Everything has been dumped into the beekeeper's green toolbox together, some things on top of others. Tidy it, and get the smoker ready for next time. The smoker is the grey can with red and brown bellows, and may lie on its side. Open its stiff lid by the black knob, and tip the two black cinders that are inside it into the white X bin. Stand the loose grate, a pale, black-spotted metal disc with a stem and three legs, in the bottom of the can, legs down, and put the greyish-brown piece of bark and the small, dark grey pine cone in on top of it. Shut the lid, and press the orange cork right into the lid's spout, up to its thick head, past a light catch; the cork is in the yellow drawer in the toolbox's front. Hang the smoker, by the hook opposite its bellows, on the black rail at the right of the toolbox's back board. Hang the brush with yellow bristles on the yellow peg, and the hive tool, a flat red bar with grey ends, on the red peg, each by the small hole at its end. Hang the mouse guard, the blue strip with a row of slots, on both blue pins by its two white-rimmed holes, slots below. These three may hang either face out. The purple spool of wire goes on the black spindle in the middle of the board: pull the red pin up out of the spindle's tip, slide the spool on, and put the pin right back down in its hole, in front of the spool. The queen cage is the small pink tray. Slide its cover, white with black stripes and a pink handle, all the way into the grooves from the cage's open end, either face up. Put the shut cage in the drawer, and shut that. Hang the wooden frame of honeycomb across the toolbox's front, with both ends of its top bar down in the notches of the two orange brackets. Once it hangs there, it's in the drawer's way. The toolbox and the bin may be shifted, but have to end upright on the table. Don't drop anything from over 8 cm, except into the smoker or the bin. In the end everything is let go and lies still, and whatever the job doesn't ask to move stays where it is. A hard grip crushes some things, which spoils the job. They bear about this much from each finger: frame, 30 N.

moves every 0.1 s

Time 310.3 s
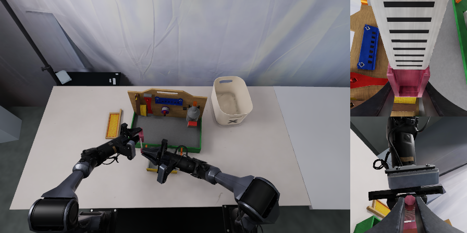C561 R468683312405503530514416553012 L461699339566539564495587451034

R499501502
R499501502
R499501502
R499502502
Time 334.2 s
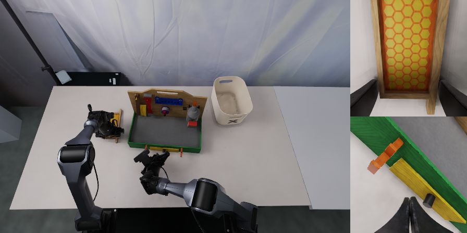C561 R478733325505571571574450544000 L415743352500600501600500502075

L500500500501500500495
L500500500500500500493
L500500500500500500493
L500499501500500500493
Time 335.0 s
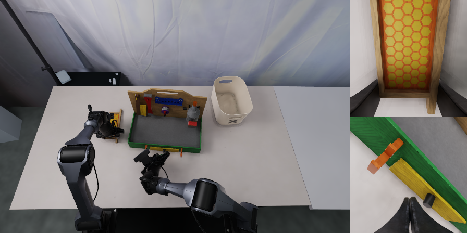C561 R478733325505571571574450544000 L415743352500600500600500502067

hold
hold
hold
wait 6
R500494502500498499540 L500496500
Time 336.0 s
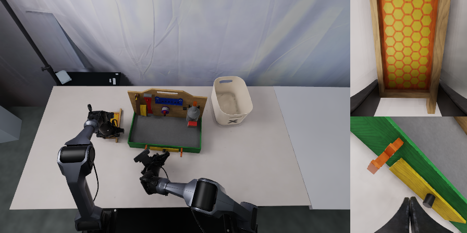C561 R478733325505570571574450544007 L415742352500600501600500502067

R501489503500495498540 L500491500
R502476505500489496526 L501479498
R503467508501484495507 L503469496501500499500
R503462510502479494500 L510460488504502498500
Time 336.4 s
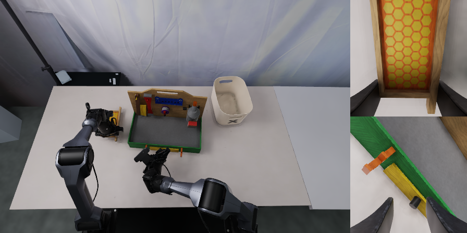C561 R480725326500570571566446553039 L415736352500600502600500502067

R502461510502476494500 L517456481506503498500
R502467510503478494500 L521463473507504497500
R501473509503480495500 L523471469506504497500
R501477507503482496500 L522477468506505496500
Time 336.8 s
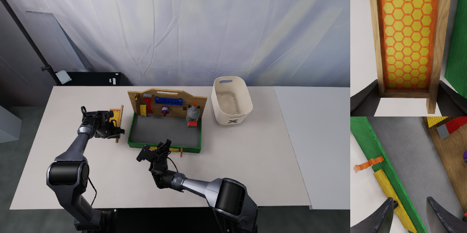C561 R481714329489569572549441564040 L422722343503600509600497497067

R499485505502487497500 L514486480505503497500
R499486505502487497500 L514487480507504497500
R500485505503486497500 L516485476508505497500
R501483506503484497500 L520483471509507497500
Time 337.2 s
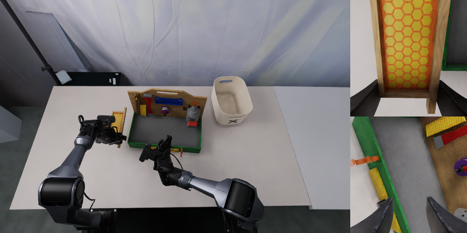C561 R483709330482568571537437569040 L428716335507598516599494491067

R501480506504481496500 L523481472510510496500
R501479507505479496500 L525481473512513496500
R500484505504483497500 L519487480509510497500
R500485505505482497500 L521487489509513498500
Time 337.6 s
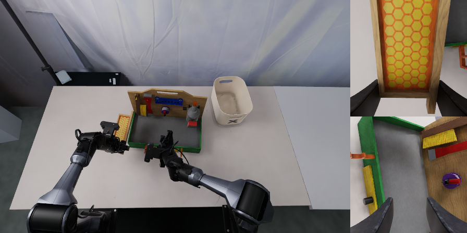C561 R485703332472566570519433571040 L435710327513596526597493478067

R501484504506480497500 L523485495509516498500
R501483505508477496500 L528482502509520499500
R500482505509476496500 L531480508509521499500
R499483504510476497500 L533479515508521500500
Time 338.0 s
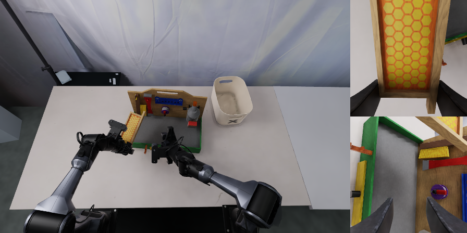C561 R487698334459562567498426567040 L444704328520593531590495456067

R498484503510476497500 L534478517507522500500
R497485503511477498500 L535482517505521501500
R497485503512478499500 L533486515503520501500
R496489502508484501500 L523493510501513501500
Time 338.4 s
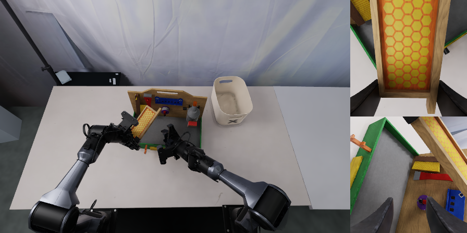C561 R487694335446557563480420556040 L455697334527591532577500436067

R496489501509484501500 L516497506500509500500
R496488501511482500500 L513498505500507500500
R497486502514480500500 L509500504500505500500
R497486501516479500500 L506501502
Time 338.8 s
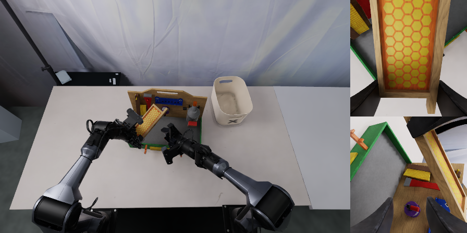C561 R488692336436550558470414541040 L458695336529590531572501430067

R496487501517479500500 L503503501
R496487501517480501500 L502503501
R497488500517481502500 L501503501
R498491500517481503500 L501503501
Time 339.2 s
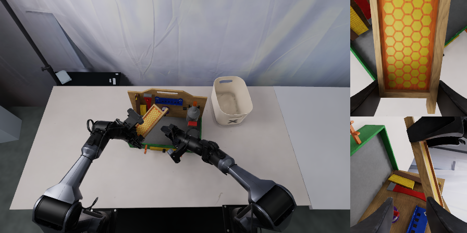C561 R488688337424539552463408515040 L459695336529591531571501430067

R498495500518482503500 L501502500
R499496500518483503500
R499497499519484503500
R500496498519484504500
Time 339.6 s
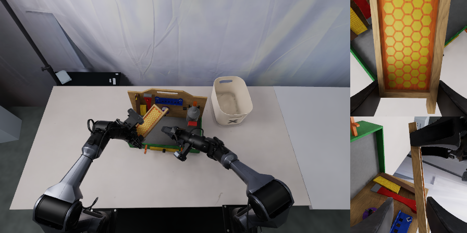C561 R488687337416530545463408491040 L459696336529591531571501430067

R496498500515487504500
R493499502511490505500
R492500502508493504500
R491498504505495504500
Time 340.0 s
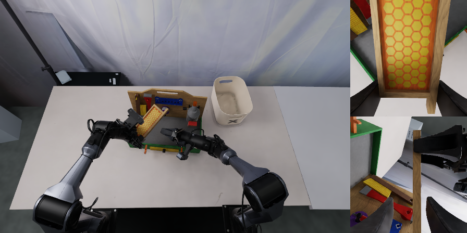C561 R487688336410522538467410473040 L459696336529591531571501430067

R490495506503497504500
R490495506501498504500
R492495504500499504500
R494495502500499504500
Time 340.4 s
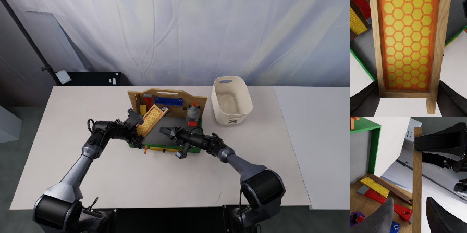C561 R486688338410521538467410471040 L459696336529591531571501430067

R495495501500499503500
R495496501500499503500
R495496501500499503500
R495496501500499503500
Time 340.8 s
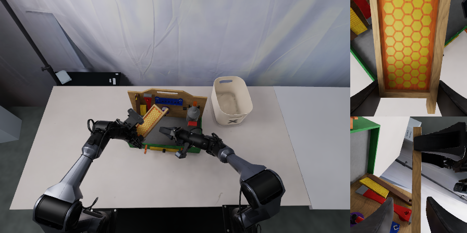C561 R486688338410520538468410471040 L459696336529591531571501430067

R496496501500499503500
R497497500
R499498500
hold
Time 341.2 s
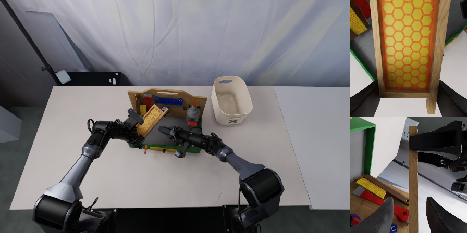C561 R485687338409518537470409471040 L459696336529591531571501430067

hold
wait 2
R492500502500500500495
R485500504500500500495
R482501505500500500492
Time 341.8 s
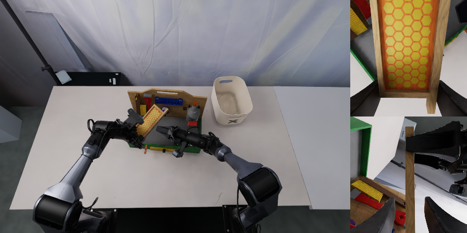C561 R481686338408517536472409470034 L459696336529591531571501430067

R484503507500501499494
R487504507
R493504506
R495503505
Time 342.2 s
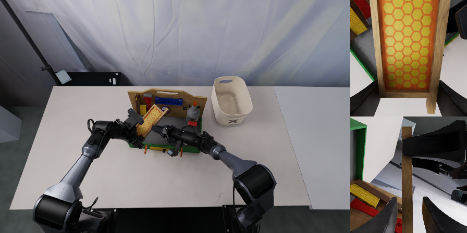C561 R477687340408517536472409470030 L459696336529591531571501430067

R495504505
R494504505
R494504506
R493504505
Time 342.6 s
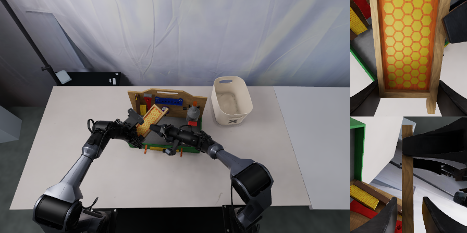C561 R474687341408517536472409470030 L459696336529591531571501430067

R496503505
R499503504
R501503503
R501503502
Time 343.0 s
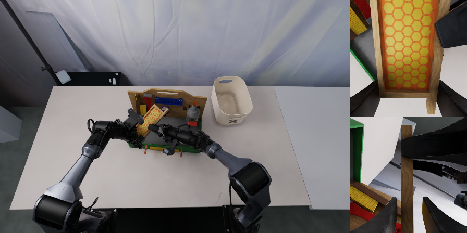C561 R473688341408517536472409470030 L459696336529591531571501430067

R501502502
R501502502
hold
hold
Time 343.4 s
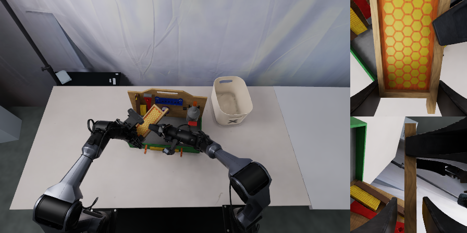C561 R473688342409518537470409471030 L459696336529591531571501430067

hold
hold
R500500500500500501495
R500500500500500501495
R500500499500500500492
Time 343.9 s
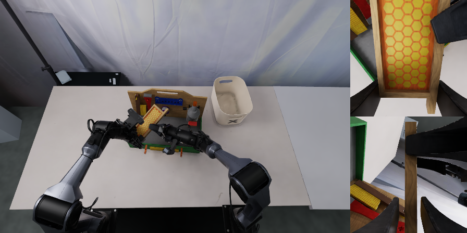C561 R474688342409518537470409471024 L459696336529591531571501430067

R500500499500499500493
hold
hold
hold
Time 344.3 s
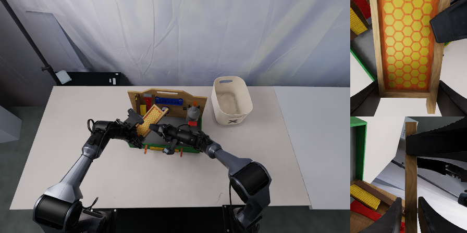C561 R474688342409518537470409471019 L459696336529591531571501430067

hold
R500499499499500501495
R500499499499500501495
R500500500500500500493
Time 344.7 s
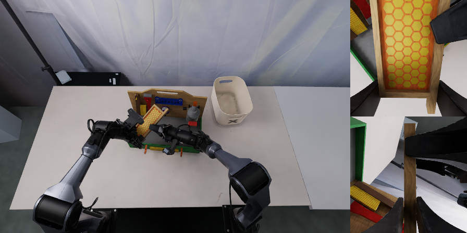C561 R473688342409518536471409471014 L459696336529591531571501430067

R500500500500500500494
R500500500500500500495
R500500500500500500495
R500500500500500500506
